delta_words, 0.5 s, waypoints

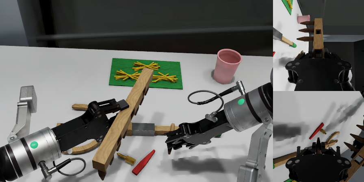R 102 500 352, -68 73 7, -71 -64 -28, 12. L -8 424 370, 83 0 56, 0 -100 1, 24. Camera 577, 3 71 71, 100 -5 0

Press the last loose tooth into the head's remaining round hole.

R left 22 up 12 away 5 tipaway 29 ccw 16 tipleft 6 close 12 L right 0 close 24
